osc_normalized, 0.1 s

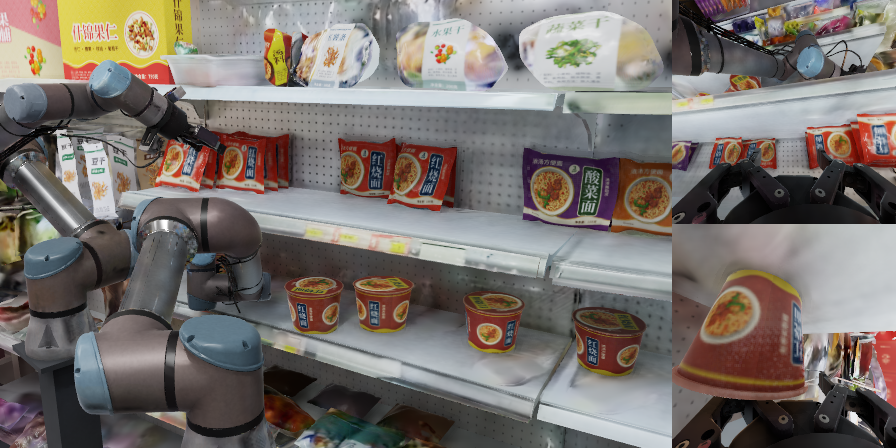R 516 561 112, 49 84 -22, -87 46 -17, 88. L 373 241 448, 83 2 -55, -2 100 0, 87. Camera -473 -996 632, 70 68 -24, 70 -72 0

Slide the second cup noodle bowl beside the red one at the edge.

[0.000, 0.000, 0.000, 0.000, 0.000, 0.000, -1.00, 0.000, 0.000, 0.000, 0.000, 0.000, 0.000, -1.00]
